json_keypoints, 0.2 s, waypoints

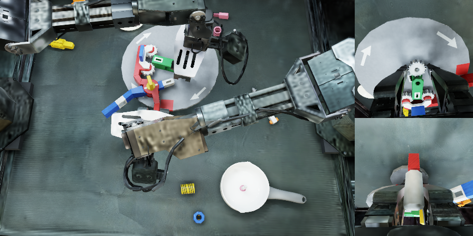R -33 31 124, 47 -4 -88, 9 100 0, 12. L 88 -30 128, 0 4 -100, -98 19 1, 34. Camera -263 -23 776, 33 1 -95, 2 -100 0
{"right": {"points": [-89.6, 36.0, 230.1, -34.7, 15.3, 124.2, -31.9, 47.3, 124.3]}, "left": {"points": [87.9, -35.4, 247.7, 61.5, -25.3, 128.0, 114.4, -35.4, 127.6]}}

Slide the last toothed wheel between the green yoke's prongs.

{"right": {"points": [-90.0, 35.9, 230.1, -34.3, 21.8, 124.2, -32.6, 41.7, 124.3]}, "left": {"points": [91.8, -16.0, 249.7, 81.9, -12.1, 129.8, 101.4, -16.5, 129.7]}}
